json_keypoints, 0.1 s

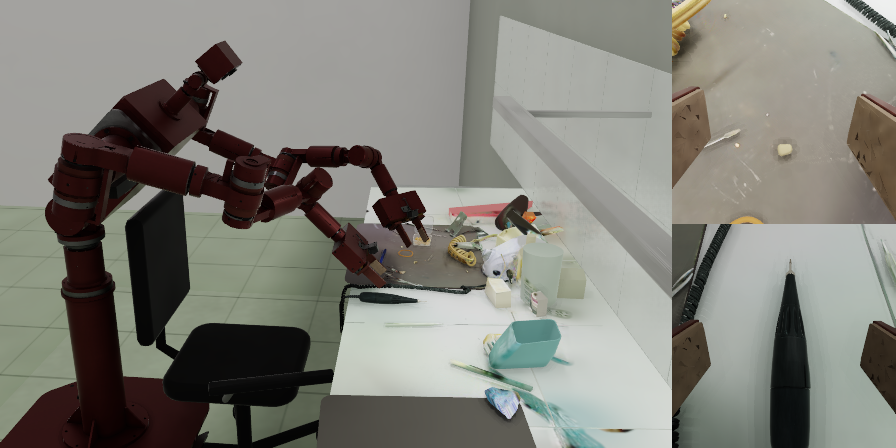R 610 -85 76, 71 1 -71, 1 -100 0, 71. L 702 182 74, 49 -52 -70, -73 -68 0, 58. Camera 672 -1712 807, -10 93 -34, 99 11 0
{"right": {"points": [525.5, -85.6, 161.3, 609.7, -39.2, 76.5, 610.9, -129.9, 76.5]}, "left": {"points": [643.3, 244.5, 158.4, 673.5, 155.6, 74.1, 730.4, 209.0, 74.3]}}

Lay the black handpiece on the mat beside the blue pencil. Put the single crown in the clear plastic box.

{"right": {"points": [525.5, -86.7, 153.6, 609.9, -43.6, 68.7, 610.9, -127.7, 68.7]}, "left": {"points": [641.5, 241.9, 152.5, 679.8, 160.1, 68.2, 722.3, 201.2, 68.3]}}
